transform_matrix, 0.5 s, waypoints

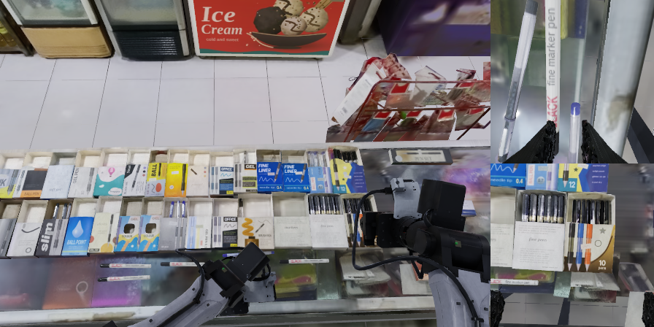R 272 -271 225, 47 2 -88, 0 -100 -2, 94. L 166 53 37, 7 -11 -99, -100 -5 -6, 20. Camera 40 48 934, 48 -3 -88, -4 -100 1
right matrix: 0.880 0.001 0.474 0.272 -0.009 -1.000 0.021 -0.271 0.474 -0.023 -0.880 0.225; gripper: 0.094
left matrix: 0.046 -0.997 0.070 0.166 -0.993 -0.053 -0.107 0.053 0.111 -0.064 -0.992 0.037; gripper: 0.020

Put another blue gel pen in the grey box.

right matrix: 0.881 0.001 0.473 0.272 -0.009 -1.000 0.020 -0.271 0.473 -0.022 -0.881 0.225
left matrix: 0.017 -1.000 -0.014 0.155 -1.000 -0.016 -0.025 0.061 0.025 0.014 -1.000 0.010; gripper: 0.021
